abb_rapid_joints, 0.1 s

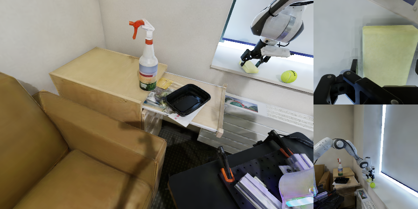R joints -32 47 -1 -95 11 153 -25, 611 -388 58, 20 -4 -98, 32 95 3, 88. Camera 36 425 482, 67 -28 -69, -33 -94 7
MoveAbsJ [-32.2,47.1,-0.6,-95.1,11.5,153.2,-24.6], vmax, fine, tool0;
g_MoveTo 88.1;

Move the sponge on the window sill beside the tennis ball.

MoveAbsJ [-32.3,47.3,-0.5,-95.0,11.4,153.5,-24.8], vmax, fine, tool0;
